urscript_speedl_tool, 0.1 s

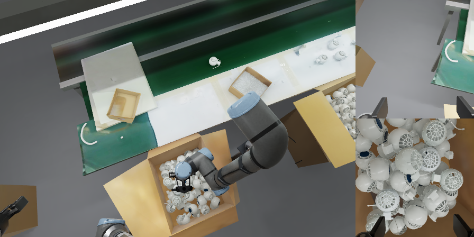R 25 1316 86, 0 100 0, -100 0 -9, 88. L -589 834 -52, -28 87 40, 81 -1 59, 87. Camera 1379, 0 95 31, 100 0 0

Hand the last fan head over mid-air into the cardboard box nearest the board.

speedl(in_tool([-0.277, 0.177, 0.001, 0.00, 0.00, 0.87]), a=5) # right
rq_move(0) # right
speedl(in_tool([0.000, 0.000, 0.000, 0.00, 0.00, 0.00]), a=5) # left
rq_move(1) # left
